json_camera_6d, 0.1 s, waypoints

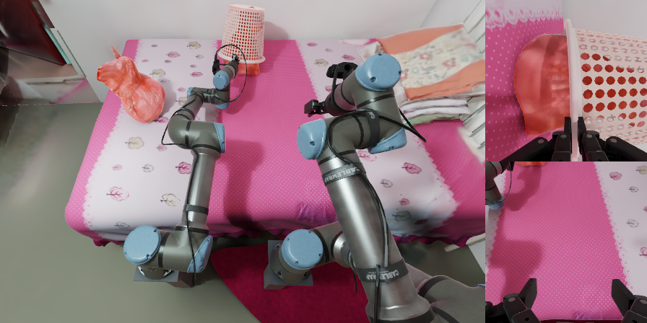R 262 -152 782, -2 7 100, 100 6 2, 88. L -31 -575 1386, 23 -62 75, 10 -75 -65, 10. Camera 1527, 3 -55 -83
{"right": {"position": [0.262, -0.152, 0.782], "rotation": [0.055, -0.996, 0.068, 0.998, 0.056, 0.019], "gripper": 0.088}, "left": {"position": [-0.031, -0.575, 1.386], "rotation": [-0.968, -0.227, 0.112, 0.100, -0.750, -0.654], "gripper": 0.010}}

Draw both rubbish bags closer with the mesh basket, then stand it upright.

{"right": {"position": [0.262, -0.152, 0.782], "rotation": [0.055, -0.996, 0.068, 0.998, 0.056, 0.019], "gripper": 0.088}, "left": {"position": [-0.025, -0.527, 1.357], "rotation": [-0.967, -0.226, 0.114, 0.097, -0.748, -0.656], "gripper": 0.000}}
